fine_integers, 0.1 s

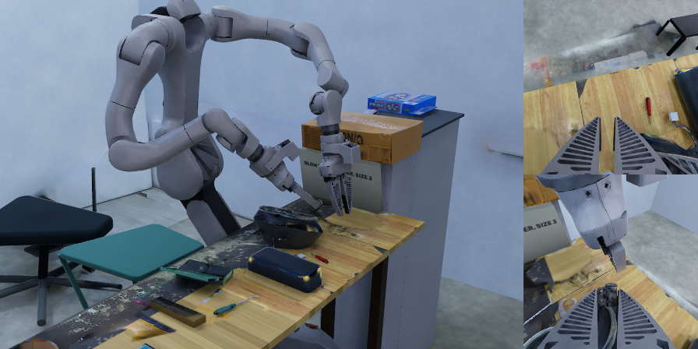R 450 -49 153, 59 41 -70, 58 -82 0, 32. L 540 -13 123, 24 -15 -96, -54 -84 0, 22. Camera 882 -1666 849, -33 88 -34, 94 35 0
44988,-4931,15292,-25687,-8152,-10906,3175,53983,-1343,12306,29126,-8540,4197,2198

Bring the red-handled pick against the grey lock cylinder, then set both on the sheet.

46429,-4364,15237,-25730,-8135,-10811,0,53947,47,12379,29131,-8555,4178,2284
